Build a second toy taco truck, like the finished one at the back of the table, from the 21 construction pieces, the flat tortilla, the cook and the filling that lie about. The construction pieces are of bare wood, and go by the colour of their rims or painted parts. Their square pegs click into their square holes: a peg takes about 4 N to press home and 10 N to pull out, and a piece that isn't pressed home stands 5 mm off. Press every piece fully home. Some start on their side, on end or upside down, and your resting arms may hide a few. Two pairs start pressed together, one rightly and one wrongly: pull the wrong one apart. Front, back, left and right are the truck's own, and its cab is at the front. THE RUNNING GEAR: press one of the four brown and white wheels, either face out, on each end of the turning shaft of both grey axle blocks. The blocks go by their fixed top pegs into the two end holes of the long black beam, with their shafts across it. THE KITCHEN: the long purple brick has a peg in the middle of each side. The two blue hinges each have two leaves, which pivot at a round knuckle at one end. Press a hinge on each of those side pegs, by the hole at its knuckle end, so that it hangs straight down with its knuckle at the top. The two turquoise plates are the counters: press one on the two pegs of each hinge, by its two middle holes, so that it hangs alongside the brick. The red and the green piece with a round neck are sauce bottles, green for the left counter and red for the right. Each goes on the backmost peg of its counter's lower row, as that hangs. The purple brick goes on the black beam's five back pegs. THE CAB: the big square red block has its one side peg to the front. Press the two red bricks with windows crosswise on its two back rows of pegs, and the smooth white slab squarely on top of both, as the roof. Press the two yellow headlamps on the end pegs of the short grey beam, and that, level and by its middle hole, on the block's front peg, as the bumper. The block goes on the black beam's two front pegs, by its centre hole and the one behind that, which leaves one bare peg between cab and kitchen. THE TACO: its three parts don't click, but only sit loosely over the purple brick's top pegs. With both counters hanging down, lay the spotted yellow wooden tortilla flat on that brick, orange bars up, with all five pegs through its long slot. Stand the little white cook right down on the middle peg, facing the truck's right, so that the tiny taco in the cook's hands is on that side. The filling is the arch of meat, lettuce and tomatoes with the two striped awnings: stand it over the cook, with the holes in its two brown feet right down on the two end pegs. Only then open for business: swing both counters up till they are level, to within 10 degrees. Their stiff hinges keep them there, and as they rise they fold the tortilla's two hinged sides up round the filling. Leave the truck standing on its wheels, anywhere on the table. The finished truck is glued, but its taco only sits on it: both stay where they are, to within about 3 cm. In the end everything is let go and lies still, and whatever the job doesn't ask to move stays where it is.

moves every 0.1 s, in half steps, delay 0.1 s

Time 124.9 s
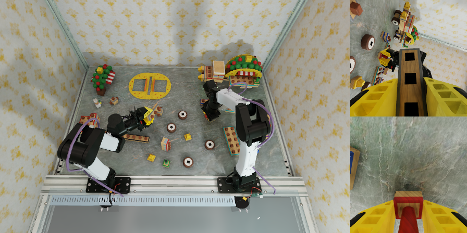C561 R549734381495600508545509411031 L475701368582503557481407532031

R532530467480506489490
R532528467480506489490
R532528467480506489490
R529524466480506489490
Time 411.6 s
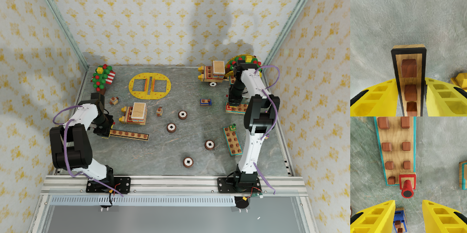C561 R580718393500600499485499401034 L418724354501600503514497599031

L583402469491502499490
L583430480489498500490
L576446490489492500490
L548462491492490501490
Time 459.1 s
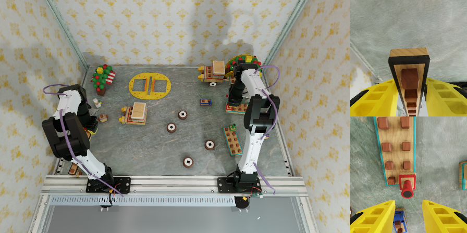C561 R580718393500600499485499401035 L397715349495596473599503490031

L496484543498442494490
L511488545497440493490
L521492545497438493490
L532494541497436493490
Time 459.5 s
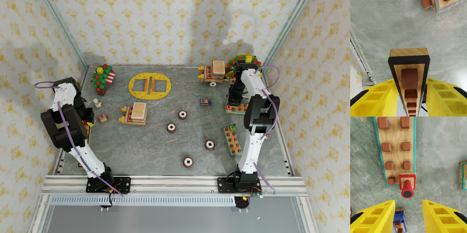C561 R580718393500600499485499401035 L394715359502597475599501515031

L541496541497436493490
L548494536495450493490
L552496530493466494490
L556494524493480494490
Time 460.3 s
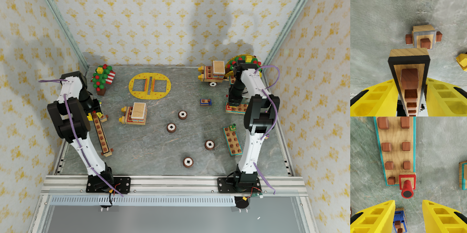C561 R580718393500600499485499401035 L401718371511597479590499543031

L532500504492490497490
L523504499494492496490
L517510495494492496490
L517508495494494496490
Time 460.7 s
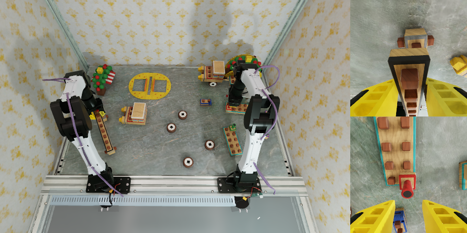C561 R580718393500600499485499401035 L404719373512597478590499544031

L518514497494494496490
L516518497496494495490
L517522499497494497490
L517522499497494497490
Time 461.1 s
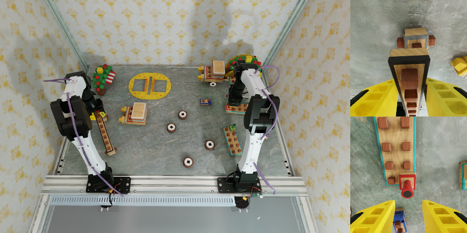C561 R580718393500600499485499401035 L404721372512597477590499544031

L516518502497494497490
L516512502497494497490
L516508502497494497490
L517504499497494497490
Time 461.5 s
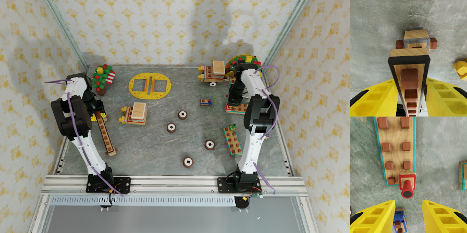C561 R580718393500600499485499401035 L404723372512597477590499544031

L516504497497494497490
L516502497497494497490
L513502499
L508500499
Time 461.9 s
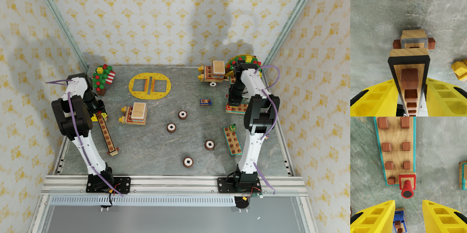C561 R580718393500600499485499401035 L405724372513596477589499546031

hold
hold
hold
hold
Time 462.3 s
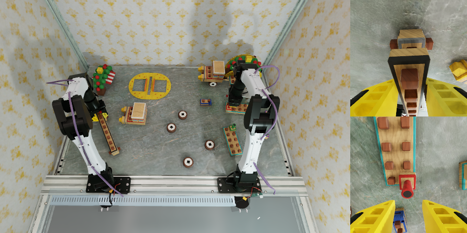C561 R580718393500600499485499401035 L406724372514596476588499547031

L499498498
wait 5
L503502497500502500490
L507508495500504500490
L508512494
L507510497
L503506501
L498504505505502502490
L498504505507502501490
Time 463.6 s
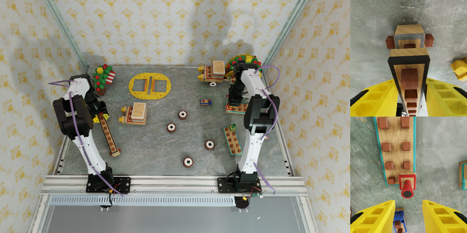C561 R580718393500600499485499401035 L407725371514596474588499547031

L498504505507502501490
L499502507507502501490
L496498510508502503490
L497496512508502503490
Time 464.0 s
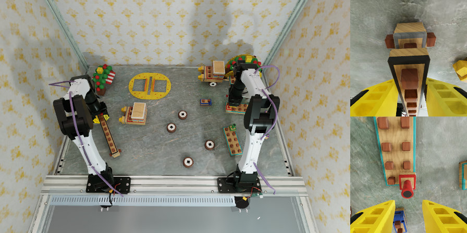C561 R580718393500600499485499401035 L407726370515595473588499547031

L498496510508502503490
L497496508507502501490
L498494505
L499494503
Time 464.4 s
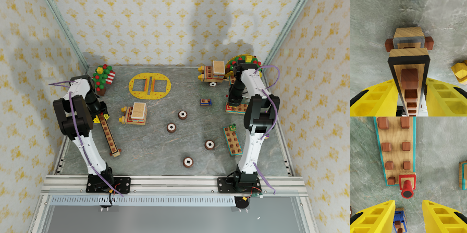C561 R580718393500600499485499401035 L407726372514596476589499546031

L499494498
L501494497
L501494497
L500496496
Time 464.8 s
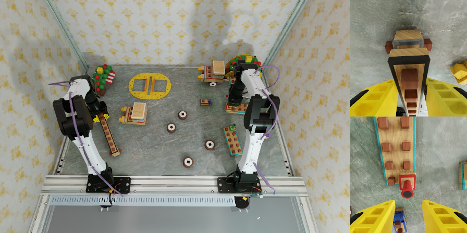C561 R580718393500600499485499401035 L407726372514596477589498546031

L500496496
L500498496
L500500496
L500500496
L500500496
L500500496
L500500496
L500500496
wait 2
L501510493493500499490
L501520493490500498490
L501520493490500498490
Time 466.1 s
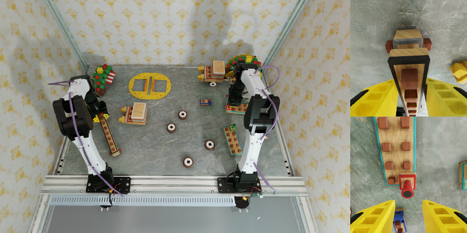C561 R580718393500600499485499401035 L407725372514597478589498546031

L501520493491500499490
L502520495491500499490
L501524493490500498490
L501528493490500498490
L501532493488500498490
L501534491488500498490
L501538491488500498490
L501542491488500498490
L500538494488500498490
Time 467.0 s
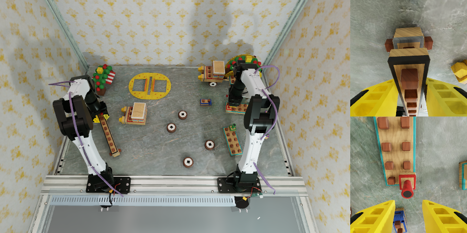C561 R580718393500600499485499401035 L407726371514596476589498546031

L500536496490500498490
L500536496490500498490
L500536496490500498490
L499530498491500499490
L499522498493500499490
L499522498493500499490
L499522498493500499490
L499522498493500499490
L499522498493500499490
L499522498493500499490
L499522498493500499490
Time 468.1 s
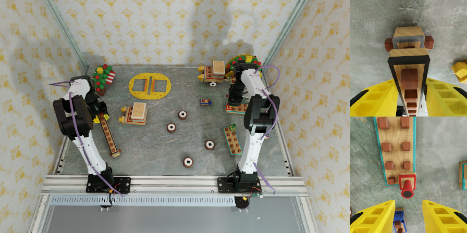C561 R580718393500600499485499401035 L407726371514596476589499546031

L499522498
L499522498
L499522498
L499522498
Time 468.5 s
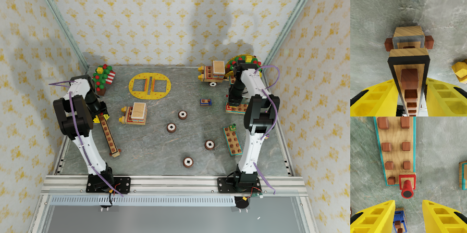C561 R580718393500600499485499401035 L407726371514596475589499546031

L499522498
L499522498
L499522498
L499504503500500500490
L498486505505500502490
L498486505
L500488504
L498488505
L498488505
L498488505
L498488505
L498488505
L498488505
L498488505
L498488505
L500488504
L500488504
L500490504
L499494503
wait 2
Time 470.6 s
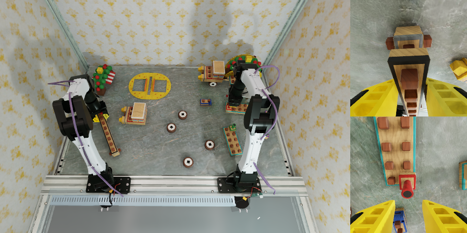C561 R580718393500600499485499401035 L407725372514596477589498546031

hold
L499504503
L500506504
L500506504
L500506504
L500506504
L500506504
L500506504
L500506504
L500506504
L500506504
L499506503
L499506503
L499506503
L498506501
L500504500
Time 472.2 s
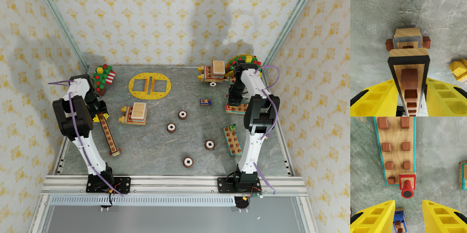C561 R580718393500600499485499401035 L407725372514597478589498546031

L499506498
L499504498
L499504498
L499504498
L499504498
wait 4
L501510497496498500490
L502520495493498499490
L502520495493500499490
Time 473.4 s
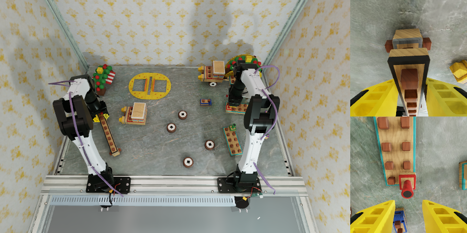C561 R580718393500600499485499401035 L407726372514596477589499546031

L500514496
L501504497
L501508497
L502512495497500499490
L502516495
L502518495495500498490
L501522493
L501526493495500498490
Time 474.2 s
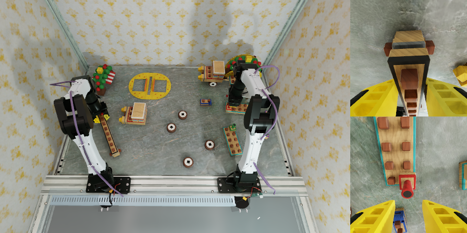C561 R580718393500600499485499401035 L407728372514596474589499546031

L501524493
L501522493
L501520493
L503518492
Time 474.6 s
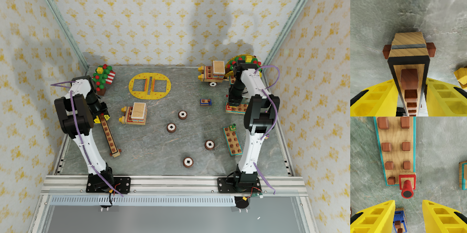C561 R580718393500600499485499401035 L407729372514596474589499546031

L504510494
L502502495497500499490
L502502495
L502502495
L502502495
L502502495
L502502495
L502502495
L502502495
L502502495
L502502495
L502502495
L502502495
L502502495
L502502495
L501512493
L502524490
L502534488494500500490
L503544488491500499490
L502542488490500502490
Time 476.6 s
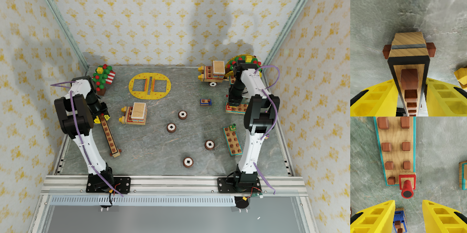C561 R580718393500600499485499401035 L407729372514596474589499546031

L502542490489500505490
L501540491490500502490
L502538490488500497490
L503542488489500494490
L503542488492500492490
L503544486497500497490
L505544487497500499490
